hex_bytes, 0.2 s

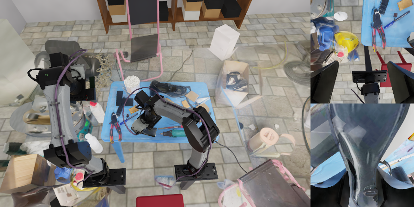R -26 867 465, -17 98 12, -74 -21 64, 36. L -322 645 438, 1 90 43, 100 -3 4, 87. Camera 940, -1 84 54, 100 1 0

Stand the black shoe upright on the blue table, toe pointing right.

7CA7B07F16D6784961FFF800800800800800800000
